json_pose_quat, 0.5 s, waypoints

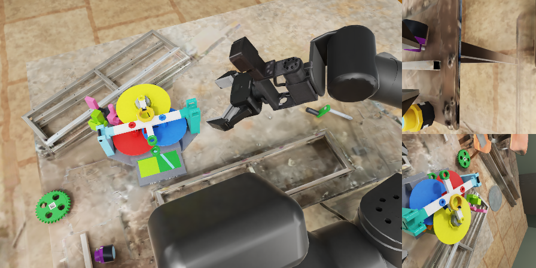R 391 -120 326, 43 68 -58, 85 -52 2, 104. L 178 294 61, 50 0 -86, -1 100 -1, 52. Camera 12 44 877, 48 -18 -86, -35 -94 0
{"right": {"position": [0.391, -0.120, 0.326], "rotation": [0.214, -0.774, -0.440, -0.403], "gripper": 0.104}, "left": {"position": [0.178, 0.294, 0.061], "rotation": [0.261, -0.008, 0.965, -0.003], "gripper": 0.052}}

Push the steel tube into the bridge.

{"right": {"position": [0.389, -0.123, 0.327], "rotation": [0.221, -0.779, -0.424, -0.407], "gripper": 0.105}, "left": {"position": [0.179, 0.295, 0.061], "rotation": [0.259, -0.005, 0.966, -0.001], "gripper": 0.051}}
